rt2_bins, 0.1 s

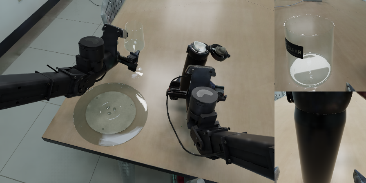R 514 -166 118, 98 1 -20, 1 -100 2, 87. L 577 72 168, 91 -36 -22, -37 -93 0, 86. Camera 67 -56 593, 61 11 -78, 17 -98 0

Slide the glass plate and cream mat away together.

0 125 130 129 127 127 129 1 126 129 129 128 129 127 1
